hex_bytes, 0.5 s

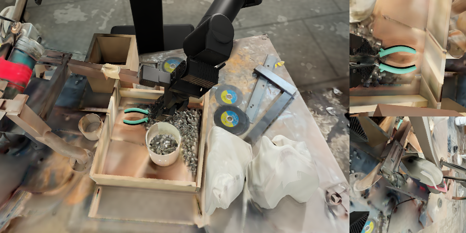R -452 504 585, 23 56 -79, -96 -2 -29, 108. L -60 704 365, -50 87 0, -1 0 100, 18. Camera 747, 0 89 45, 100 0 0

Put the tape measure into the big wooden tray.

8008008008008008000007F78088098197FF7F8A9E
